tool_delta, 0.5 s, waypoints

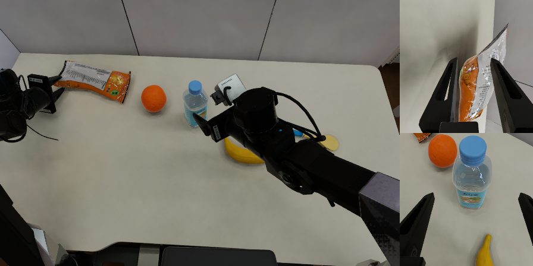R 31 497 303, -50 47 72, 82 0 57, 90. L -417 626 458, 16 50 85, 10 -86 49, 36. Camera 665, 0 90 43, 100 0 0

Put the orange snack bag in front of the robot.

R500500500500500500501 L500500515500501500489
